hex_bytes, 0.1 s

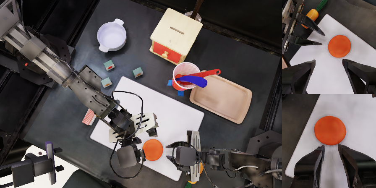R 98 671 -48, -73 68 5, 7 0 100, 25. L 21 609 -1, 49 80 -35, -87 39 -31, 51. Camera 717, 0 97 23, 100 0 0

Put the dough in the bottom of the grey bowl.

80080080080080080083A81C83C8557ED7A68DB000
